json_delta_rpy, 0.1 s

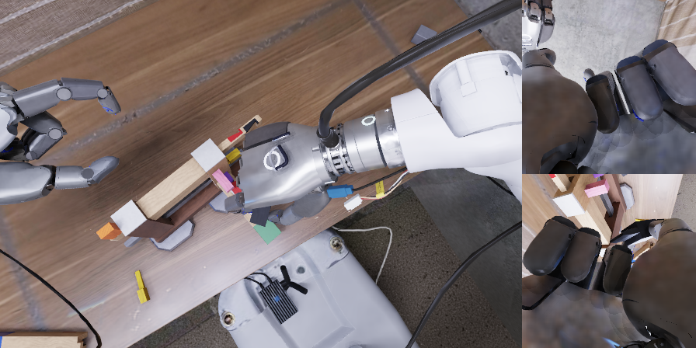R 424 -22 299, -17 29 -94, -80 -60 -4, 20, tips -21 -149 233, -17 -174 233, -4 -138 138, 19 -142 130, 32 -145 124. L 560 74 447, -37 -77 -52, 74 -58 33, 42, tips -51 142 230, -49 191 231, -18 138 131, 4 142 127, 22 144 123. Camera 386 2 768, 18 -11 -98, -54 -84 0

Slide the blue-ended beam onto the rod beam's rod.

{"right": {"position": {"x": 16.8, "y": 2.3, "z": 3.4}, "rotation": {"roll": 5.4, "pitch": 3.3, "yaw": -2.6}, "grip": 0.00}, "left": {"grip": 0.47}}
